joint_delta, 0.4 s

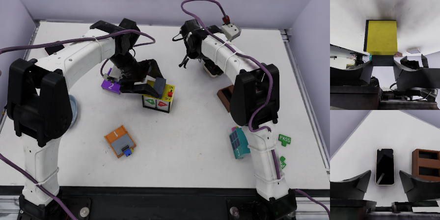R joints 22 147 129 -59 59 73, 538 -225 57, 44 -74 -51, -86 -51 1, 95. L joints -24 127 108 -65 30 -102, 377 17 99, -11 -48 -87, 97 -23 0, 62. Camera -2 8 698, 44 -3 -90, 0 -100 3

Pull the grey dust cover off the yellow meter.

R500500500500500500501 L500494567422500500459
